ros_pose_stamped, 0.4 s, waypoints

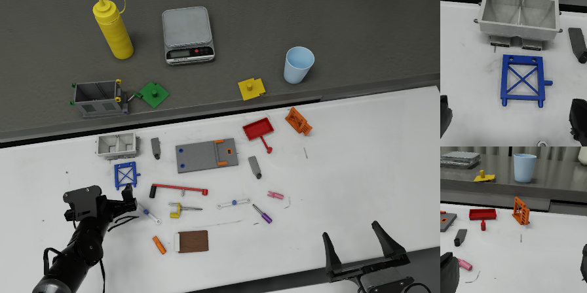R 184 -285 158, 98 6 -19, 7 -99 8, 99. L 367 253 87, 72 -1 -69, 3 -100 4, 95. Camera 161 1 794, 38 -5 -92, -14 -99 0
right_pose: {position: {x: 0.1835, y: -0.2851, z: 0.1580}, orientation: {x: 0.770, y: 0.053, z: 0.636, w: 0.006}}
right_gripper: {position: 0.0994}
left_pose: {position: {x: 0.3670, y: 0.2526, z: 0.0869}, orientation: {x: 0.919, y: 0.021, z: 0.393, w: 0.014}}
left_gripper: {position: 0.0948}

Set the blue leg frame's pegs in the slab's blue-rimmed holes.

left_pose: {position: {x: 0.4039, y: 0.2390, z: 0.0771}, orientation: {x: 0.918, y: 0.015, z: 0.397, w: 0.003}}
